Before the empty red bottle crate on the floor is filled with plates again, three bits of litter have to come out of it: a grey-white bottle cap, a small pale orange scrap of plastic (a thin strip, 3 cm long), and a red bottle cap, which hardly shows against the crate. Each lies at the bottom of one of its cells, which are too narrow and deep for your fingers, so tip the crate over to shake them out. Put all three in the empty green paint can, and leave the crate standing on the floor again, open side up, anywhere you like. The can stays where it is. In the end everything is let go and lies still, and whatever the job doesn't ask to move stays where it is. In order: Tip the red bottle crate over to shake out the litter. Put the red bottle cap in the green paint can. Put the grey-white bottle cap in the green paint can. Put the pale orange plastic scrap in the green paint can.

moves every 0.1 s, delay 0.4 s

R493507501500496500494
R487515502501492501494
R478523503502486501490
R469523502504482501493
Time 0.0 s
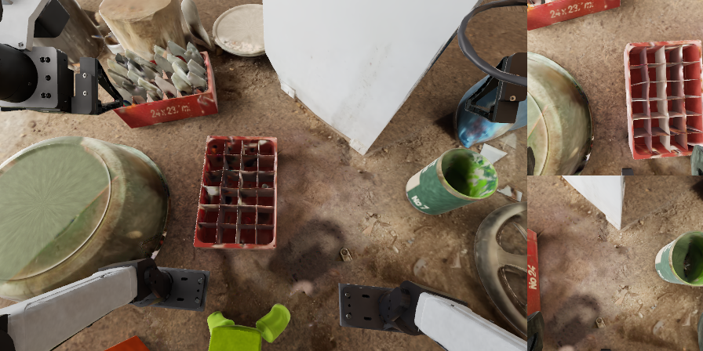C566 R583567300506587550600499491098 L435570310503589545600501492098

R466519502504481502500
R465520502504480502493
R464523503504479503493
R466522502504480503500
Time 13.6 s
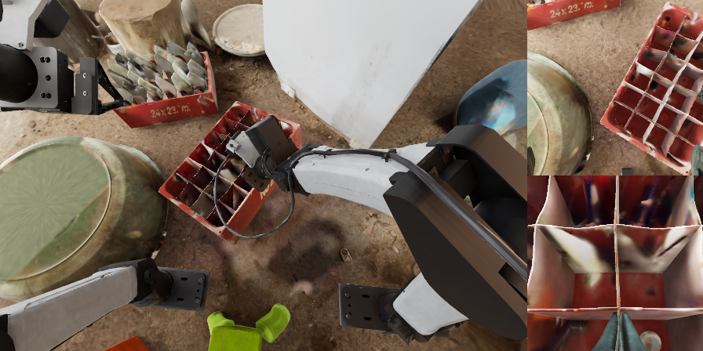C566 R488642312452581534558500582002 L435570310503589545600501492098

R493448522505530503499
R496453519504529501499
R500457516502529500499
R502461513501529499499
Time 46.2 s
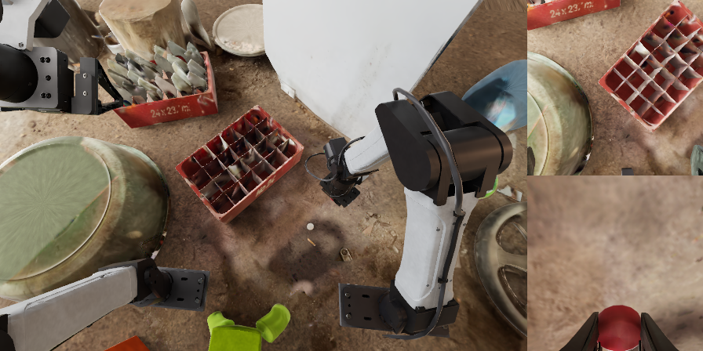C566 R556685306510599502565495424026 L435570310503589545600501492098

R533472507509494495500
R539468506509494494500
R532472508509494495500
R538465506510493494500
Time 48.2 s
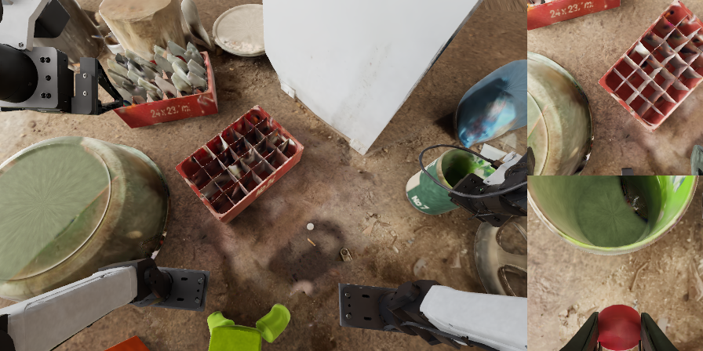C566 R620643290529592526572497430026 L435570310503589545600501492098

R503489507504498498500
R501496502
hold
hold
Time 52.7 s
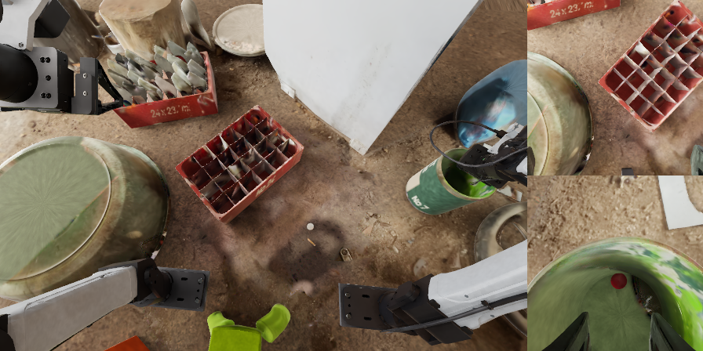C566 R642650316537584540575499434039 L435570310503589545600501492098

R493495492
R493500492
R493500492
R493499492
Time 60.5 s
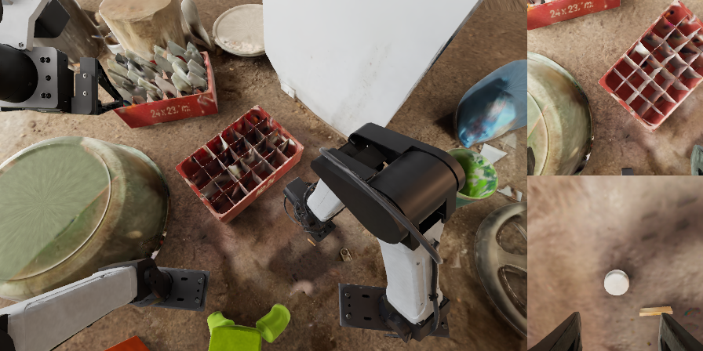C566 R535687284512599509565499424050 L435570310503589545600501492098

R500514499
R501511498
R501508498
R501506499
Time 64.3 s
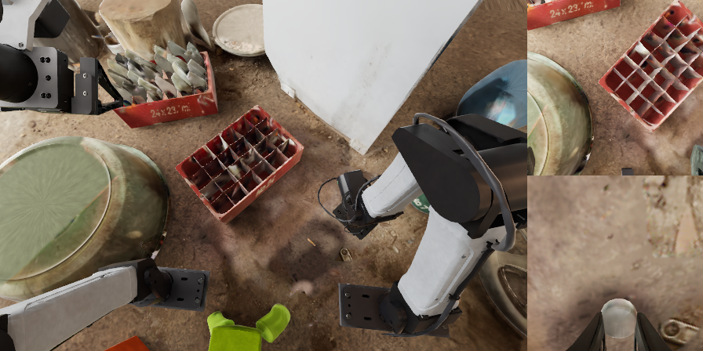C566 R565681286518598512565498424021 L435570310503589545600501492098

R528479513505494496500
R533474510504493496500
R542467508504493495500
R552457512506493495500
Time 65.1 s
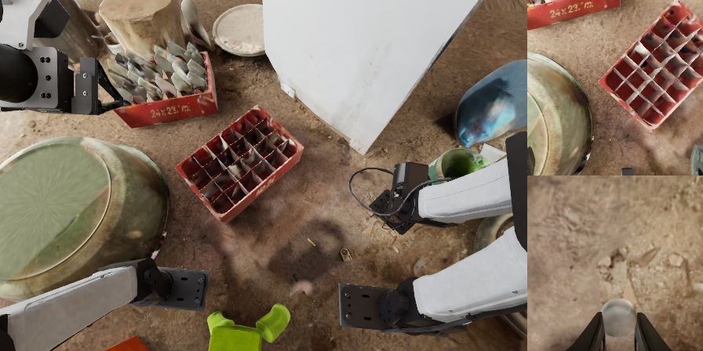C566 R591668288525595519566497425021 L435570310503589545600501492098

R554445524509489493500
R549448522509489494500
R545451521509490494500
R528463518508491495500
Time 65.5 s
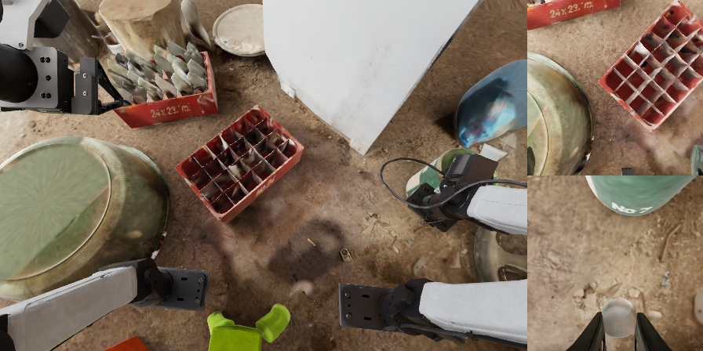C566 R606656289528594522568497426021 L435570310503589545600501492098

R514473516507493496500
R505480513505494497500
R504481512505496498500
R505481512505497497500
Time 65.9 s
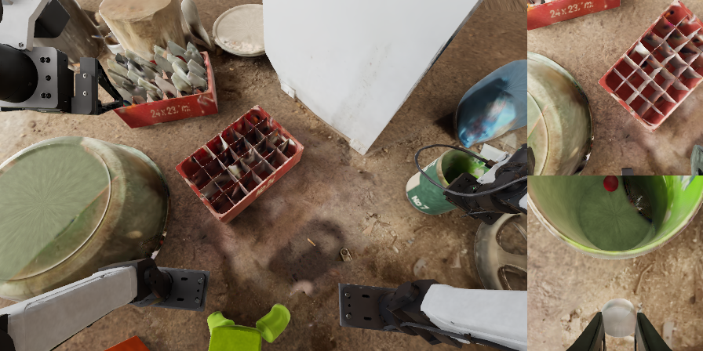C566 R621645292530592527571498429021 L435570310503589545600501492098

R506481513506498497500
R506484511505498497500
R503490506503499499500
R501496503
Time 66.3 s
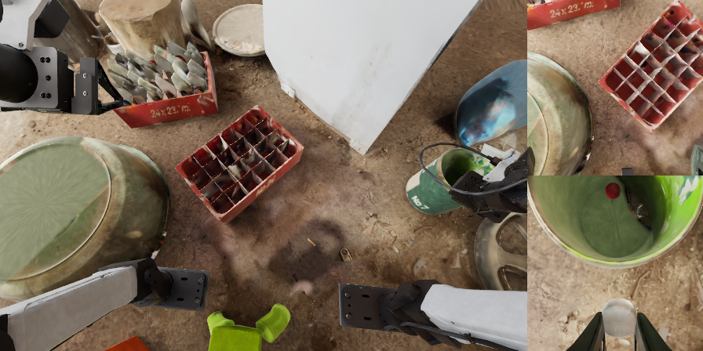C566 R622644293529591528574498432021 L435570310503589545600501492098

hold
hold
hold
hold
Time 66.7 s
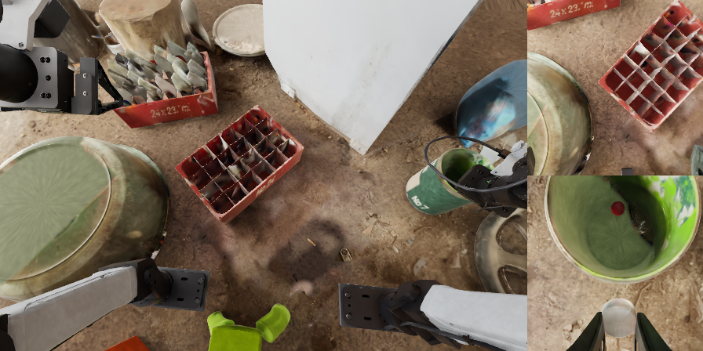C566 R623640296531589533575499434021 L435570310503589545600501492098

R510504510502500498500
R519508520503500497500
R526514528504500497500
R526522528502500498500
R526523527502500498500
R519519520
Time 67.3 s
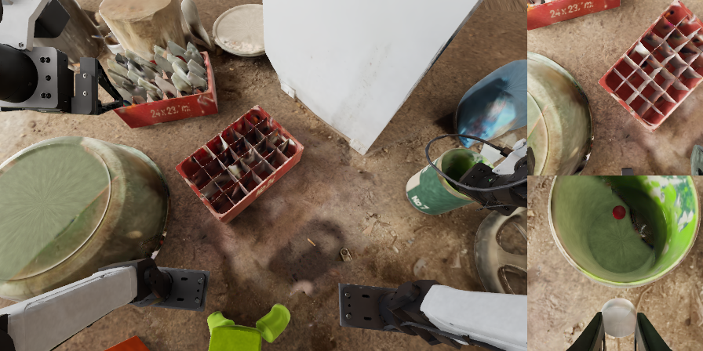C566 R627638299533587537575499434021 L435570310503589545600501492098

R518523519501500499500
R520529520501501499500
R522535523501501499500
R514532514
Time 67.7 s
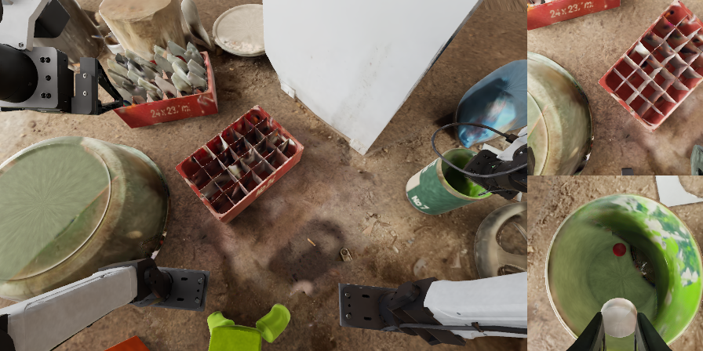C566 R634642308536584540575499434021 L435570310503589545600501492098

R511536511
R510541510
R511549511
R505544505497500502500
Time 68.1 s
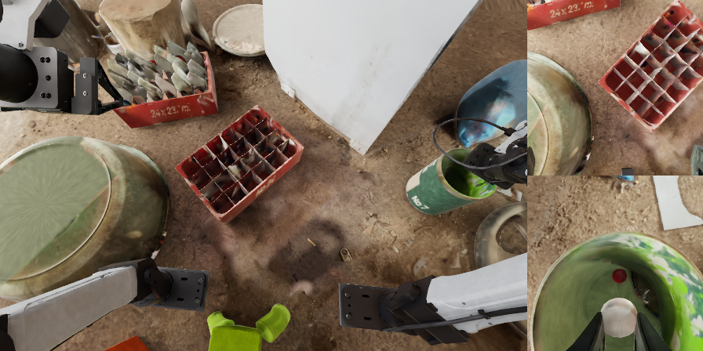C566 R642648316539582543575499434021 L435570310503589545600501492098

R503544502
R504546503
R502540501
R497540496497501502500
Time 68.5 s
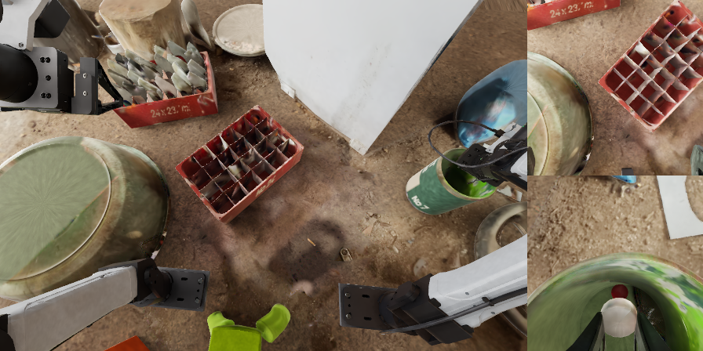C566 R646658321539581543575499434021 L435570310503589545600501492098

R498535496
R499531497
R496530494497501502500
R496523495497500502500
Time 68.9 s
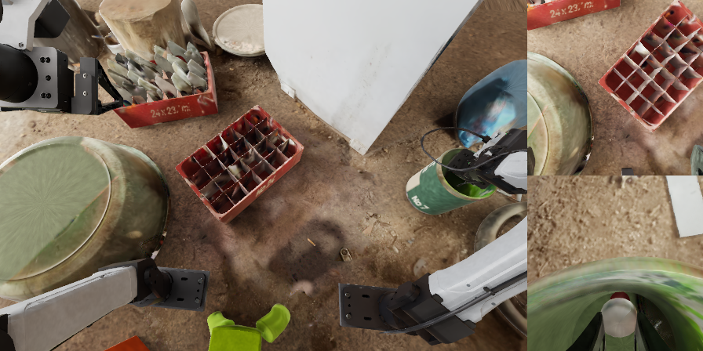C566 R648668323539581543575499434021 L435570310503589545600501492098

R497519495
R498516495498501501514
R496517494498501501514
R496517494498501502508
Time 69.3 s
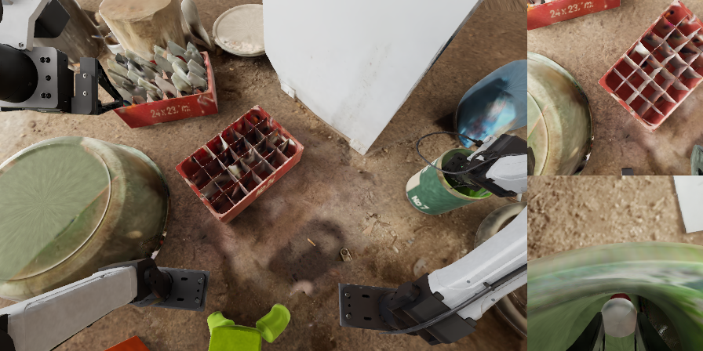C566 R648673323539581543575499434021 L435570310503589545600501492098

R496517493497501502500
R496515494498501502500
R498508496
R499493498
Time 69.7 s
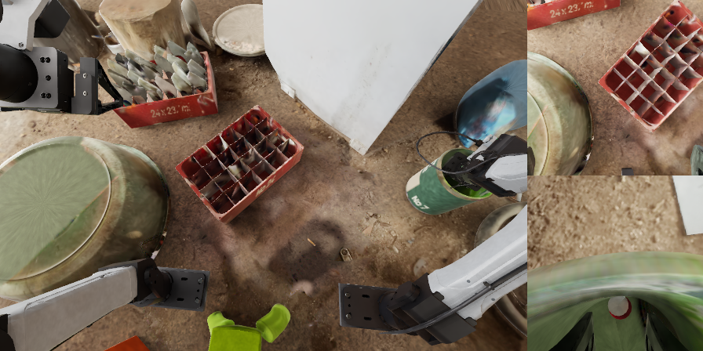C566 R648673324540581544575499434034 L435570310503589545600501492098

R499481497
R497461495
R496439494
R494424492503500497500
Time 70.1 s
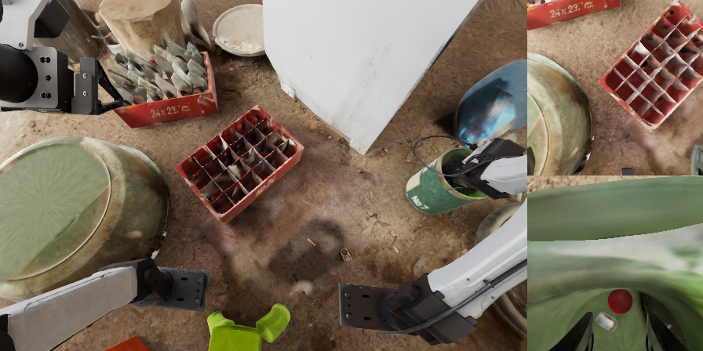C566 R647677323538582542575499434034 L435570310503589545600501492098

R491424488503500496500
R483434479501500499500
R478442474499500501500
R474446471497500502500
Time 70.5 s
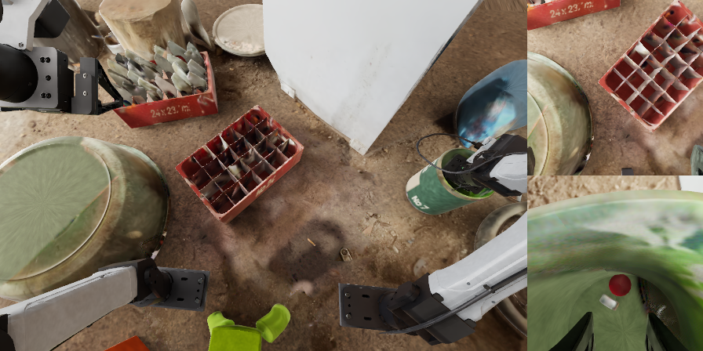C566 R645669320536584540575499434034 L435570310503589545600501492098

R473447469496500503500
R482463479
R491479490
R495494493
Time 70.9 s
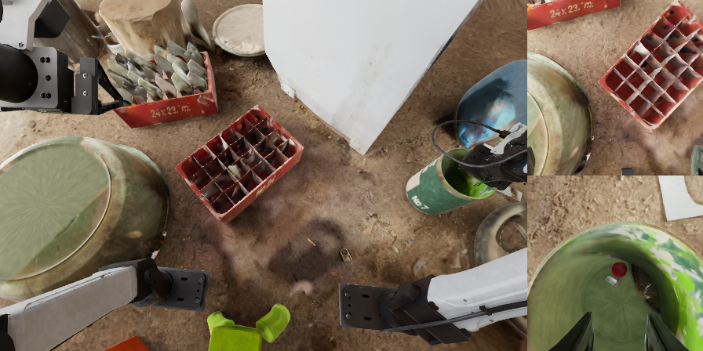C566 R640648314535585539575499434034 L435570310503589545600501492098

R494498493
R494498493
R494498493
R496496495
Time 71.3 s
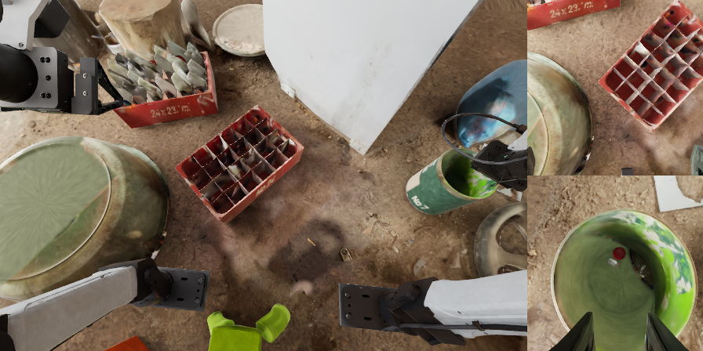C566 R636637310534586538575499434034 L435570310503589545600501492098

R498495498
R499497499
R499500499
hold
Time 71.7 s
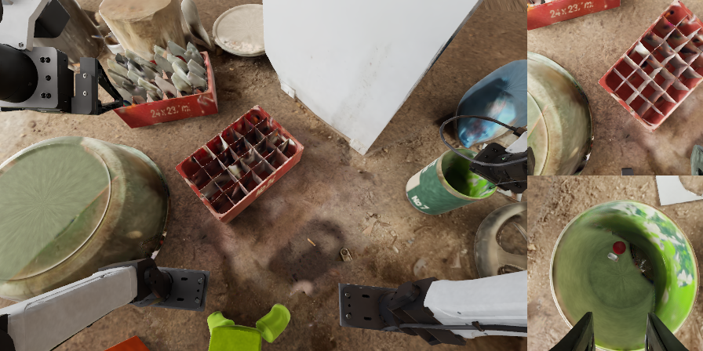C566 R634638308533587537575499434034 L435570310503589545600501492098

hold
hold
R490504496499500501500
R480507493497500502500
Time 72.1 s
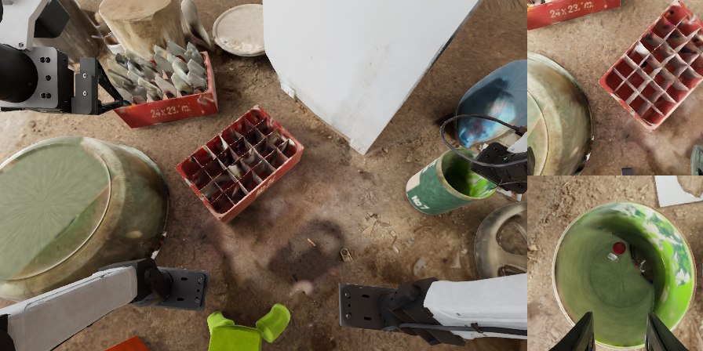C566 R634637308534587537575499434034 L435570310503589545600501492098

R470510489496500503507
R463511491496500503507
R461512490496501503500
R462513488496502504500
R463513487496503504500
R463513487496503503500
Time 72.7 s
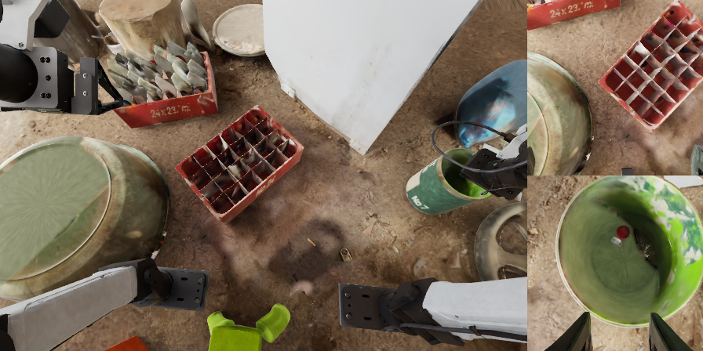C566 R627640305530589534576499435039 L435570310503589545600501492098

R462513488496503503508
R463513488496503503508
R463513487496504503500
R463513487495504503500
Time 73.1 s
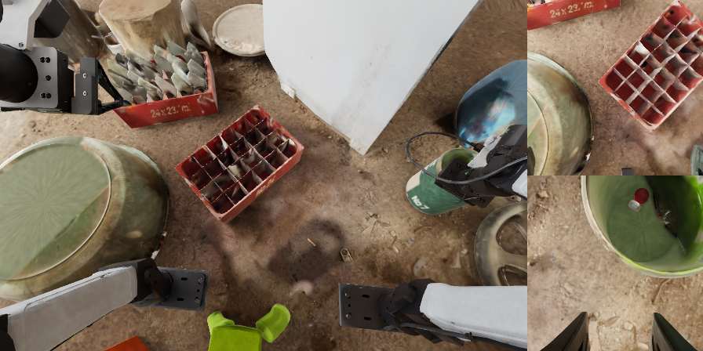C566 R614644300526592530577500436041 L435570310503589545600501492098

R463513486495504503500
R464513487496504503500
R464514487496504503507
R464514486495505503507
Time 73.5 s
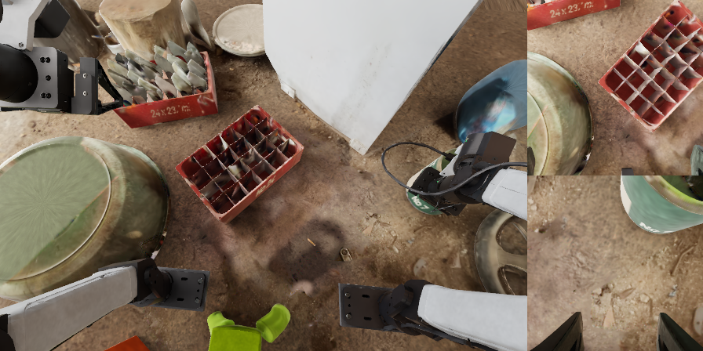C566 R598649295521595525578499438048 L435570310503589545600501492098

R464514486495505503500
R464514486496505503500
R463514486496505503500
R463515485495505503500
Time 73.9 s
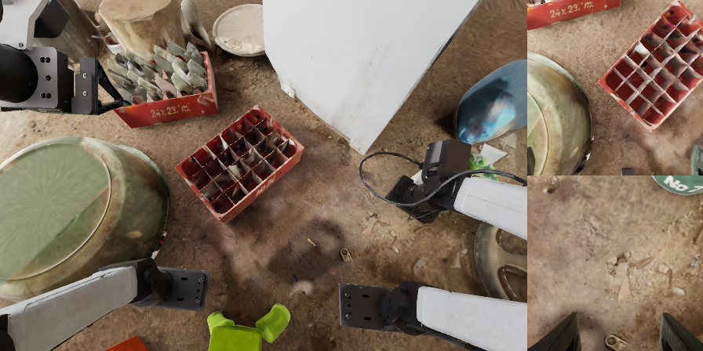C566 R585653291516597520579499439055 L435570310503589545600501492098

R464516485495506503508
R464518483494506503508
R463519482493506503500
R462519484494506503500
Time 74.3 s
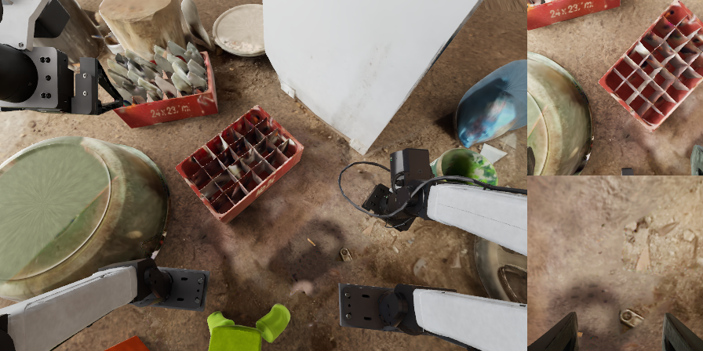C566 R574656287512598516580500440055 L435570310503589545600501492098

R461519485494506504500
R461518485494506504500
R460519485494506505500
R459520488495506505500
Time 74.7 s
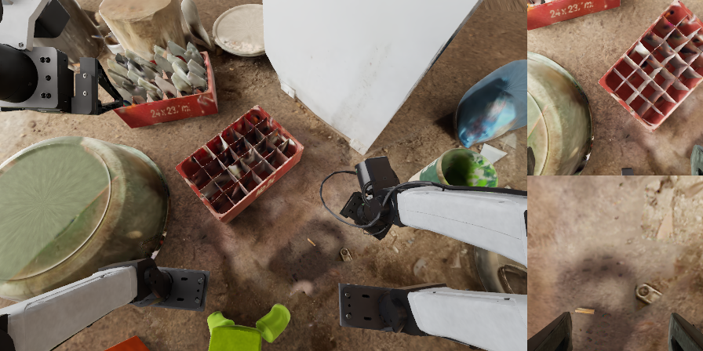C566 R560661282509599510580498440062 L435570310503589545600501492098

R458520490495506505500
R461524493496506505500
R466527497498506505500
R474527497497505504500
